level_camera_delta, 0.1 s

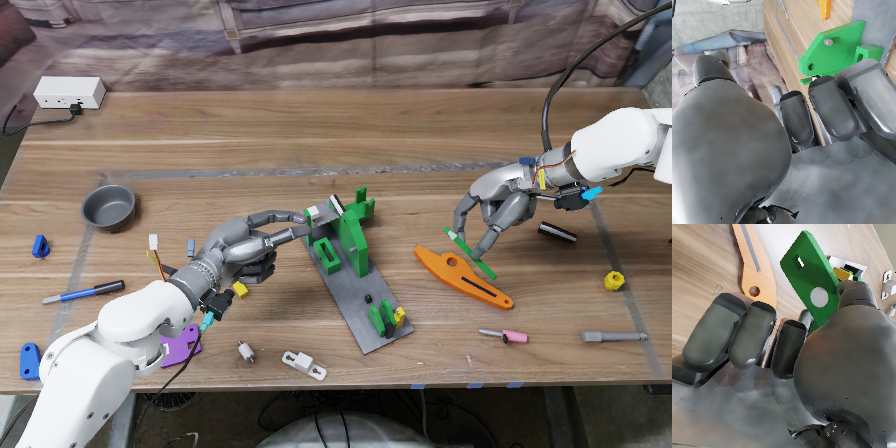R 215 709 447, -26 78 -57, 18 -54 -82, 36, tips -44 -139 236, -43 -189 237, -14 -141 137, 7 -140 130, 21 -146 122. L -51 655 440, 99 9 10, -13 69 71, 55, tips -66 139 221, -66 206 221, -25 149 131, -6 151 126, 10 156 118. Camera 877, 0 82 57, 100 0 0

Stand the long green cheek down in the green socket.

R473494496496501504464t500500500i500500500 L519490501501505508499
